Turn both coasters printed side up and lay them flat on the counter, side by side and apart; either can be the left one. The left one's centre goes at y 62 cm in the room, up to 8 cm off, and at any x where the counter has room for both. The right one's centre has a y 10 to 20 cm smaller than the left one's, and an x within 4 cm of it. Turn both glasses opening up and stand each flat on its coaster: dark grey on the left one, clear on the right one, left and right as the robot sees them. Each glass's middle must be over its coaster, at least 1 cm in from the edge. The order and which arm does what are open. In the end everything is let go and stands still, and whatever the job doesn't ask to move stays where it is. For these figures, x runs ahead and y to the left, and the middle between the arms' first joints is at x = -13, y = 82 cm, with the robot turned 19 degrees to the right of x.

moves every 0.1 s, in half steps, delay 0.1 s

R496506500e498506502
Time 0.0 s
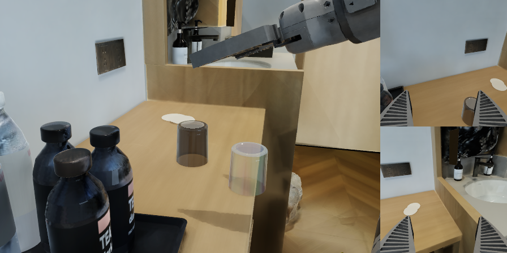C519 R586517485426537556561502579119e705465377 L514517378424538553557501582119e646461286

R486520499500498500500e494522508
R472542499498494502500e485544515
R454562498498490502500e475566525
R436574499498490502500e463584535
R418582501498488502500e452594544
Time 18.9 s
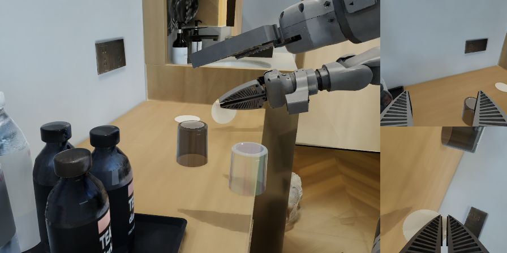C519 R525558460403523504477410462008e686500456 L514517378424538553557501582119e646461286

R505522472534494503493
R511524468526496501493
R515526469518498501493
R519528465502502500493
R522530461488504500493
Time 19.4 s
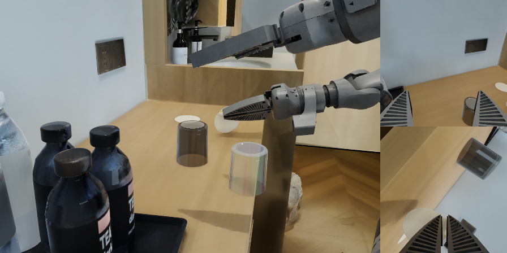C519 R528564451402521504481419445008e685503450 L514517378424538553557501582119e646461286

R520524461476506501493
R519522463466508503493
R517520463462510502493
R517522465464510503493
R515518469464510503493
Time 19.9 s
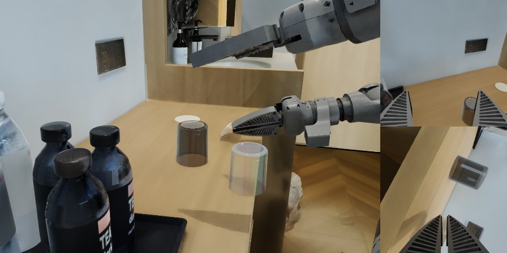C519 R533569440402519504480407470008e687504442 L514517378424538553557501582119e646461286

R515518473462508502493
R509510484478504501514
R502504498494502500514
R500500506500502500513
R498500506
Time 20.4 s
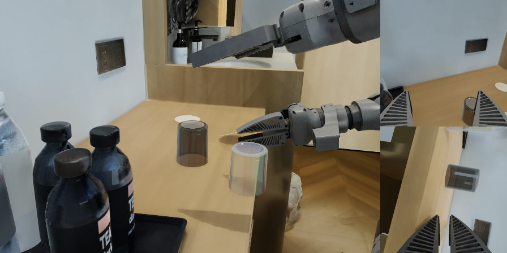C519 R534571435402519504481403486020e689504438 L514517378424538553557501582119e646461286

R508498492
R521498477
R521472471492502500500
R515446475486504499500
R506426488482506499500
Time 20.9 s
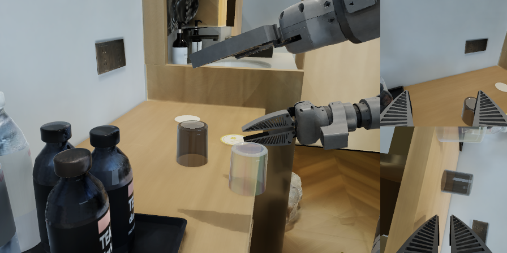C519 R537565430402519504481402491020e692502437 L514517378424538553557501582119e646461286

R502418494478506501500
R500450498442512504512
R502488500406520506512
R502496494394522510508
R500494492394522510500
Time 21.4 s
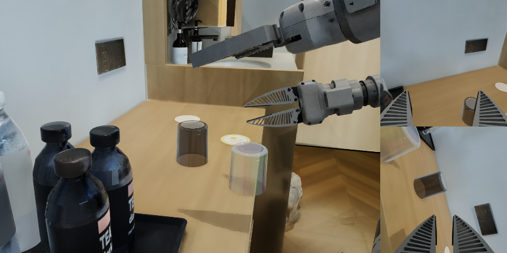C519 R537554430402519506486411542031e697499436 L514517378424538553557501582119e646461286

R500496494394522508500
R500498496392524510500
R502500496438514506500
R502500498484504501500
hold
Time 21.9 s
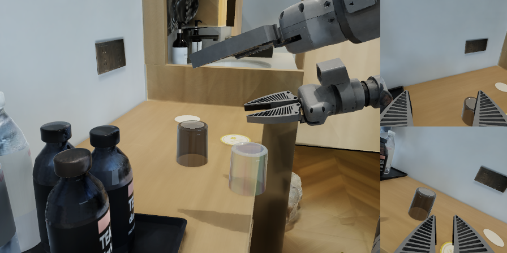C519 R537553429402518508501465594032e698499428 L514517378424538553557501582119e646461286

hold
hold
hold
hold
hold
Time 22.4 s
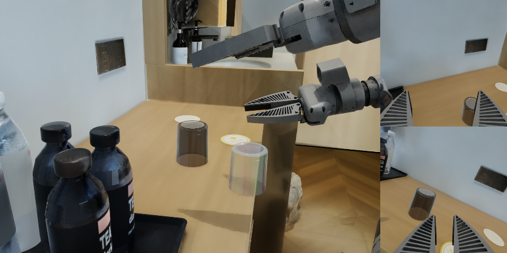C519 R537553429402518508502465594032e697500428 L514517378424538553557501582119e646461286

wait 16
R493508522498502498500e494504502
R477526581494510492500e476516505
R460544653491522484500e456528510
R454548698483528481500e437536516
R458536708473530485500e425538519
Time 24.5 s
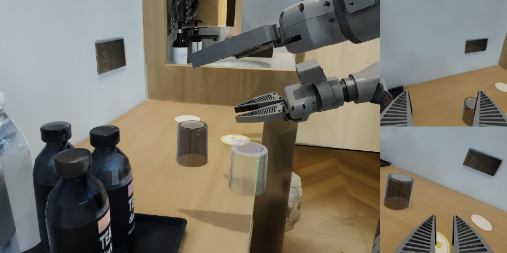C519 R532560451405527517509471595032e692503430 L514517378424538553557501582119e646461286

R464518689464528489500e423534521
R472500649460522494500e429528521
R476486605466516501500e441520518
R484486557478508503500e462512510
R491492522492502502500e484504505
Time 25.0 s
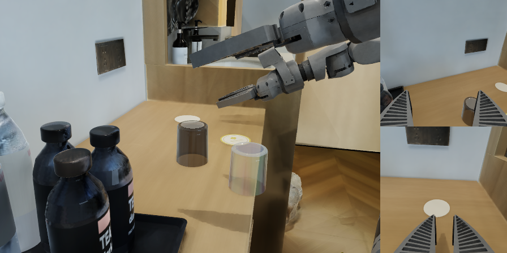C519 R525562492412540525527501596032e677509434 L514517378424538553557501582119e646461286

R496498504
hold
hold
hold
hold
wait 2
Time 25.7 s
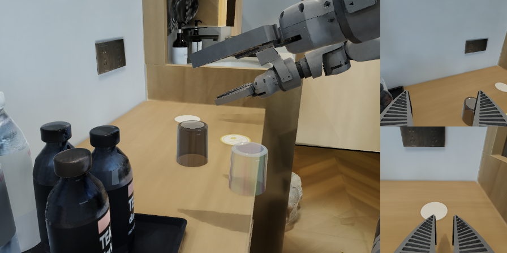C519 R525561492412540524527501596032e673510435 L514517378424538553557501582119e646461286

hold
R480508507
R460516510
R449516516
R447512518
R447510518
R445510516
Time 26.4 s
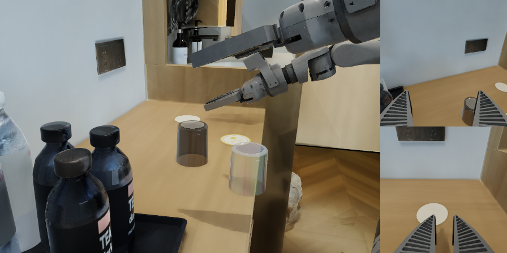C519 R514567495412541524527501596032e663512437 L514517378424538553557501582119e646461286

R447512514
R447514514
R460516510
R468518509
R482514503
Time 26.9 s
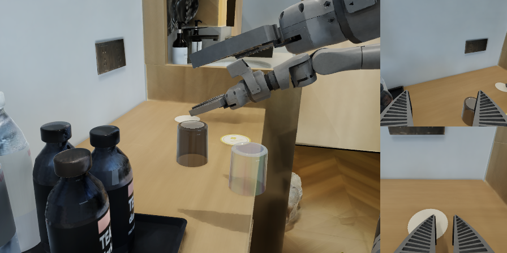C519 R504573498412541525527501596032e653513439 L514517378424538553557501582119e646461286

R492506500
R498506498500500500469
R500506498500500500469
R504508498500500500486
R502506498500500500490
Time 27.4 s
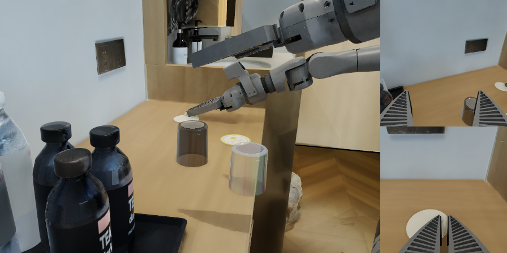C519 R503573498411539525528502596011e650513440 L514517378424538553557501582119e646461286

R502506498500500498490
R502506498500500498490
R516474493504498498490
R531440487506496498490
R547422480518492499491
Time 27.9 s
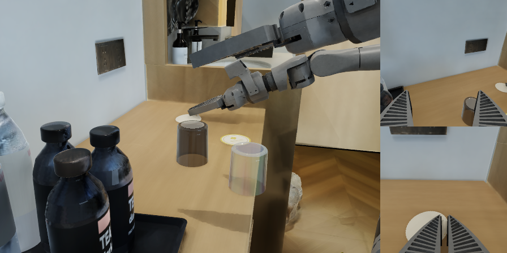C519 R506568497411540524526499597010e656512439 L514517378424538553557501582119e646461286

R557424468528488497491
R566428461532486495491
R566428459530486495491
R541458476518492499491
R516488493506498500491
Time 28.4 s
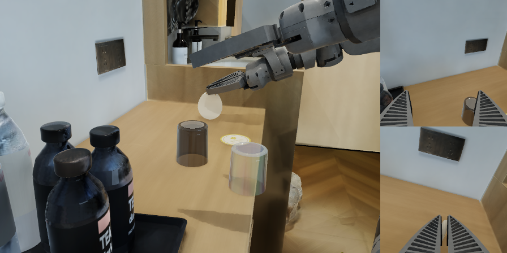C519 R519552488410537524516476596010e674510440 L514517378424538553557501582119e646461286

R502496502
R498492502
R498492502
R498492502
R498494502
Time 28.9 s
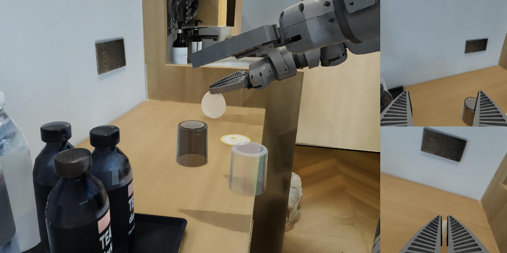C519 R519552488410537524516476596010e676509441 L514517378424538553557501582119e646461286

R498496502
R500496502
hold
hold
hold
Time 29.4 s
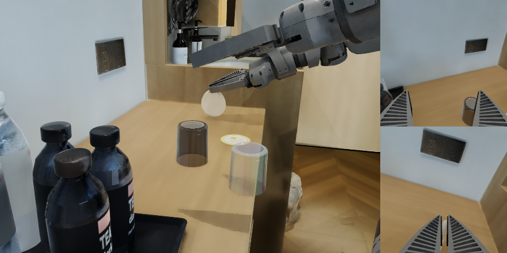C519 R519551488410536524516476596010e676509441 L514517378424538553557501582119e646461286

hold
hold
hold
hold
hold
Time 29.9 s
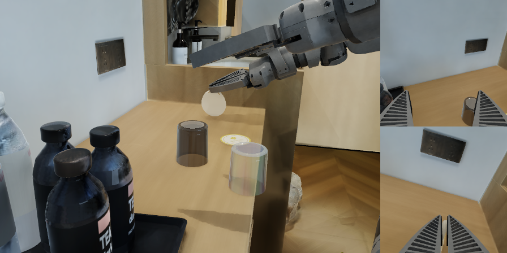C519 R519551488410536524516476596009e676509441 L514517378424538553557501582119e646461286

hold
hold
hold
hold
hold
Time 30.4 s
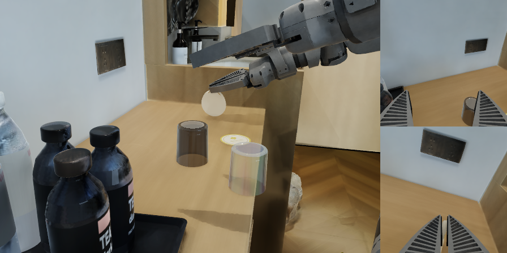C519 R519551488410536524516476596009e676509441 L514517378424538553557501582119e646461286

hold
hold
hold
hold
hold
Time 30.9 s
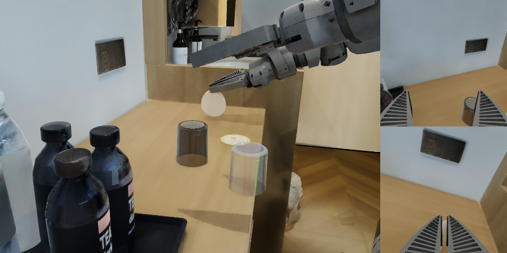C519 R519551488410536524516476596009e676509441 L514517378424538553557501582119e646461286

hold
hold
hold
hold
hold
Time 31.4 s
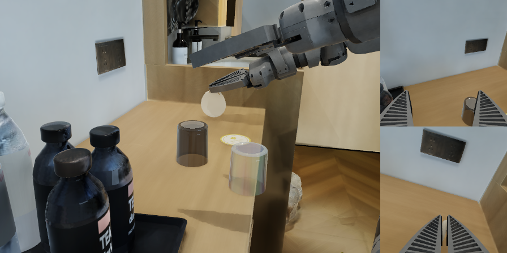C519 R519551488410536524516476596009e676509441 L514517378424538553557501582119e646461286

hold
hold
hold
hold
hold
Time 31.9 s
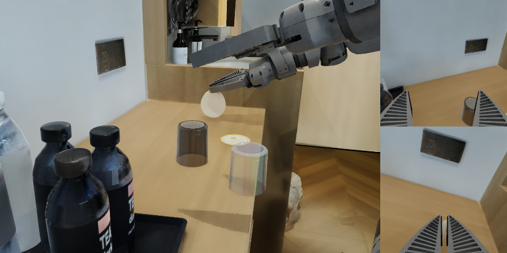C519 R519551488410536524516476596009e676509441 L514517378424538553557501582119e646461286

hold
hold
hold
hold
R498500500542482490492
R498500500583462477492
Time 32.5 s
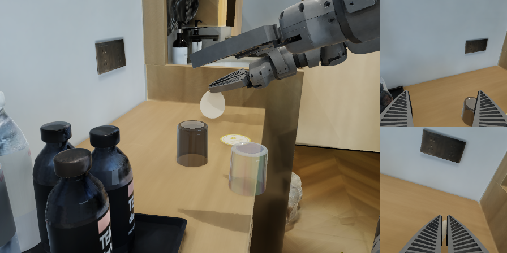C519 R519552488410536524511465593009e677507445 L514517378424538553557501582119e646461286

R500496504599456474492
R500494512601456474492
R500496512601456474492
R499494516601456474492
R509496524572468489492
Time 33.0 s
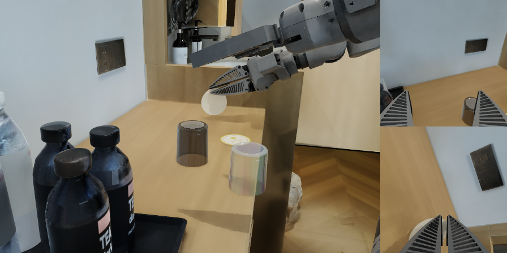C519 R520554485410538520468409526009e680499464 L514517378424538553557501582119e646461286

R519496533546478502492
R527512521536480505492
R531518515534480503492
R533520517534480503492
R531516517534480503492
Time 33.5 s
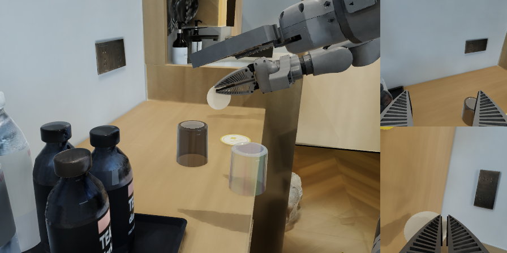C519 R526554492405527514471405486009e683492471 L514517378424538553557501582119e646461286

R531518515534480503492
R531516517534480503492
R530522505534484503492
R530526491536484501492
R527530475530490499492
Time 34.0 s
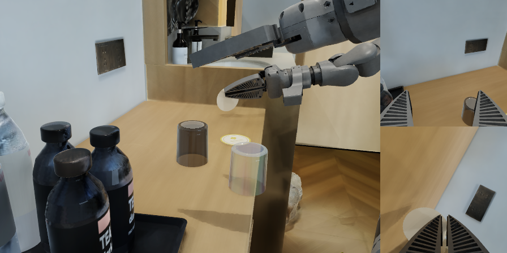C519 R533559493402521505479414453009e685490472 L514517378424538553557501582119e646461286

R525534465524494499492
R524534455508498498492
R524532455496502500492
R522530453480506501492
R522528451466508503492
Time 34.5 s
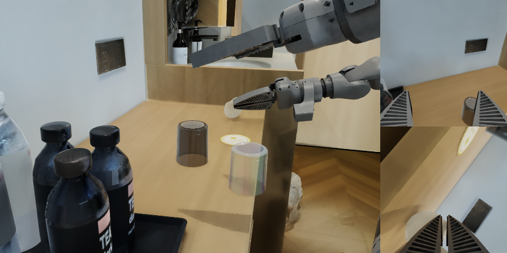C519 R538565484402521505480417448009e687492468 L514517378424538553557501582119e646461286

R520524453460508502492
R518520455462508502492
R516518459462508502492
R514518461462508502492
R507510476478504503514
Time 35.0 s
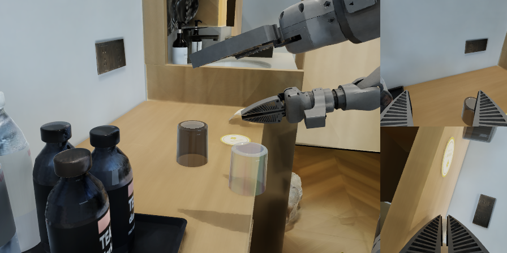C519 R543571473402520506479404483009e690494463 L514517378424538553557501582119e646461286

R502502488492500502514
R502502500498500500512
hold
R511498486
R521498471
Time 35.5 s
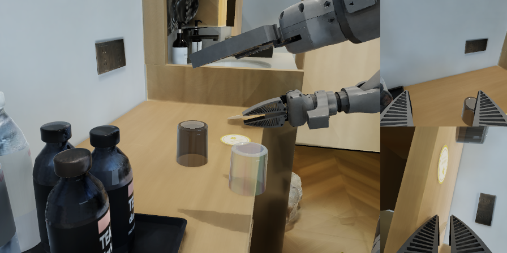C519 R544571471402519505480403487020e691493462 L514517378424538553557501582119e646461286

R521472469494502500500
R517448471488502500500
R509426482482504501500
R502420488480504501500
R502454492444510504540
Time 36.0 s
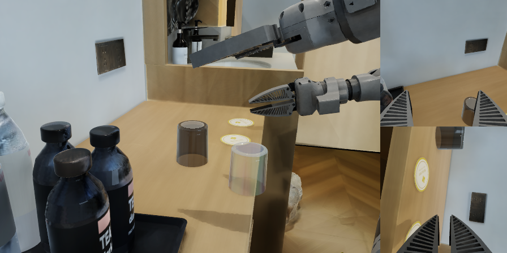C519 R546556465402518505482402499020e697488464 L514517378424538553557501582119e646461286

R504490494406518504540
R504500490394520508540
R502498492394522510540
R502500494394522510540
R500500492392522510538
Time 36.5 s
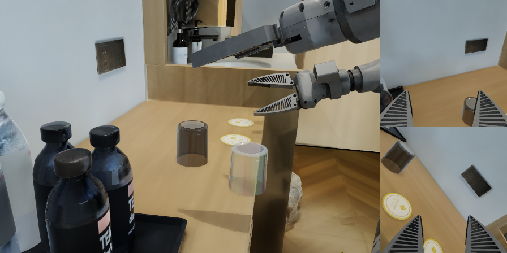C519 R546553465402518508496441581097e699486464 L514517378424538553557501582119e646461286

R500498494438512506523
R500496494484502503510
hold
hold
hold
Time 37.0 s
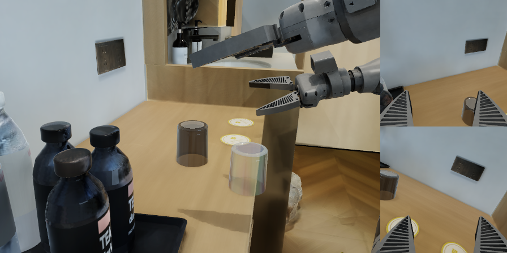C519 R546552465402518508502465594118e699488461 L514517378424538553557501582119e646461286

hold
R498514456494496498500e498508488
R492532348478486495500e498528462
R483528225460474492500e491546432
R475488163452468496500e485554413
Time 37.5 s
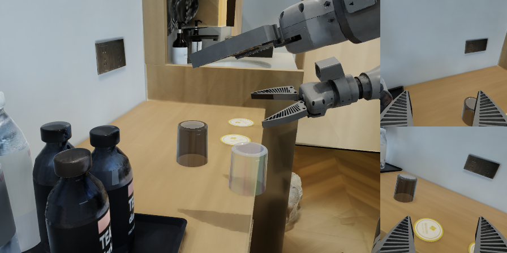C519 R546559435403523495491480598118e699491455 L514517378424538553557501582119e646461286

R478472295470482501500e486534445
R481450333476484503500e486526455
R490454345480482503500e488522461
R492464408488490504500e491514476
R493490484
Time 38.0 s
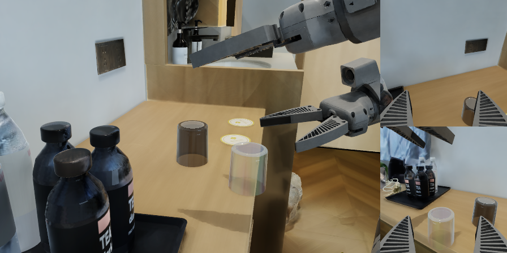C519 R544550391405519476476502597118e696498443 L514517378424538553557501582119e646461286

hold
hold
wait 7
R488514498498500506500
R474528493498500510500
R466532491495500514500
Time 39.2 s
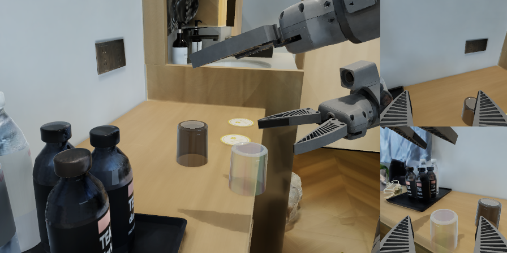C519 R541553389404515476476502597118e692501440 L514517378424538553557501582119e646461286

R464530491495500514500
R464530491495500514500
R462528490495500514500
R462526490498500512500
R462524488498498510500
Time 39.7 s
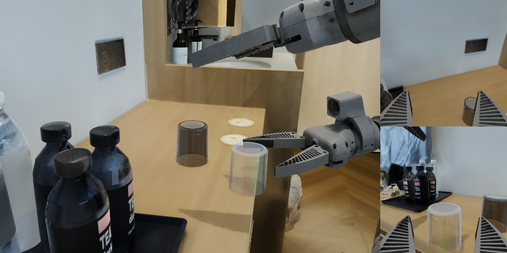C519 R534562387403504475476502597118e679508432 L514517378424538553557501582119e646461286

R462518488498498508485
R462514490498500504485
R476504493498500502460
R490498498500500502460
R498498500500500502475
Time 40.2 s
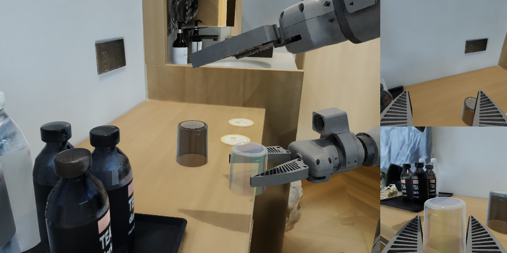C519 R527566385403501475475502597076e670511428 L514517378424538553557501582119e646461286

R500498500500500500485
R500466506502500500485
R502434512504500502485
R508424538518500505490
R514430559530500507490
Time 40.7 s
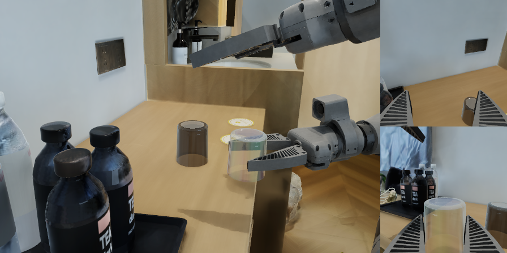C519 R527555388403501474474496597076e675510433 L514517378424538553557501582119e646461286

R513434571534500509490
R513436569534498509490
R510462542520498505490
R507488514506500500490
hold
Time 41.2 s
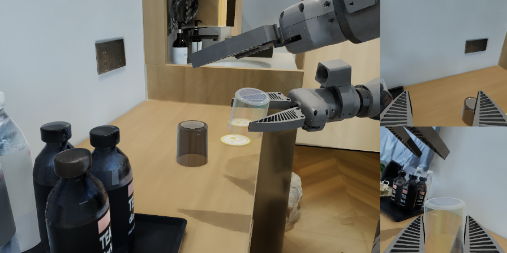C519 R529544400403501474475475593076e684505445 L514517378424538553557501582119e646461286

hold
hold
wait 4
R500500502545498514490
R500500502591496526490
R496502506603498528490
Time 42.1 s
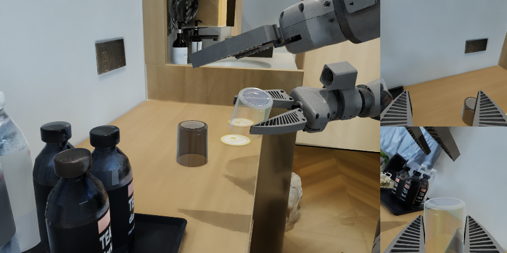C519 R530544399404500472477444579076e684505446 L514517378424538553557501582119e646461286

R496500504605498530490
R498500506605498530490
R496498510605498528490
R499500534571504515490
R500502558542510504490
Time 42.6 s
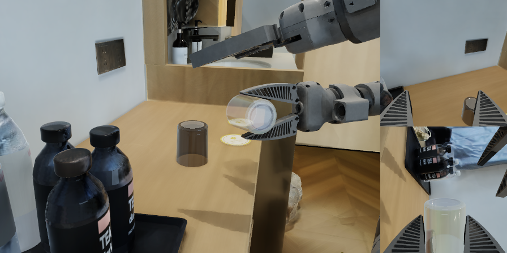C519 R530545401404502472496400505076e685503449 L514517378424538553557501582119e646461286

R506506560532510499490
R508504560532510499490
R508504560534510499490
R508506562532510499490
R508506562532512499490
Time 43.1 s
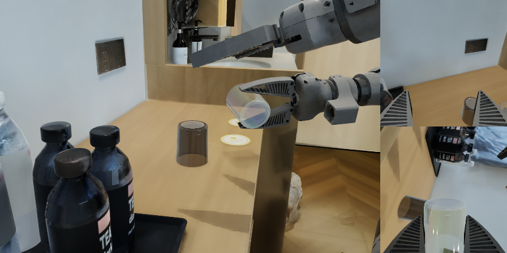C519 R531547416402509481495403476076e689500452 L514517378424538553557501582119e646461286

R508504562532512499490
R508502560532510499490
R508504562532510499490
R508504562532510499490
R508506562532510499490
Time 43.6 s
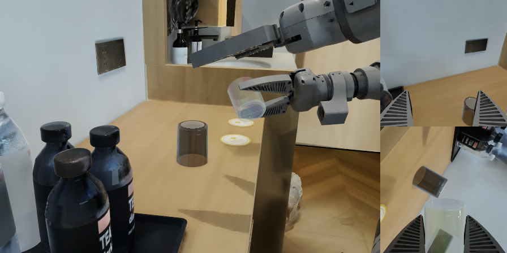C519 R533547431401513493492414449076e691498455 L514517378424538553557501582119e646461286

R508506562532512499490
R509506564532512499490
R509506564532510501490
R507506564532510501490
R508508562532512499490
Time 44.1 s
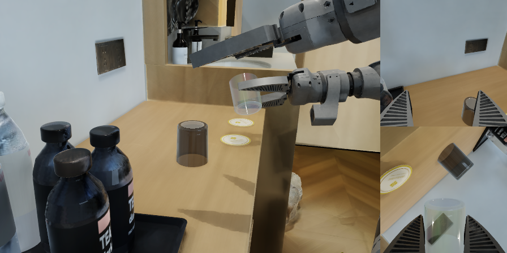C519 R535548446401513505487433427076e691497455 L514517378424538553557501582119e646461286

R508506562532512499490
R508508562530510499490
R508510562530510499490
R508512562530510501490
R506512562530510501490
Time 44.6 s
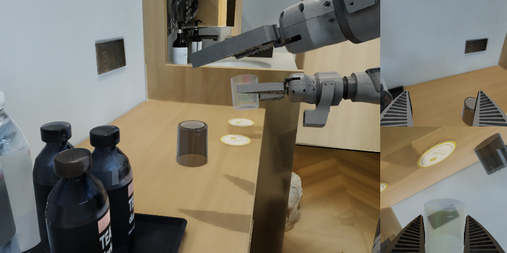C519 R536550459402511516481454413076e690498454 L514517378424538553557501582119e646461286

R506514562530510501490
R506514560528510501490
R506516560528512501490
R504516560528510501490
R504518558526510501490
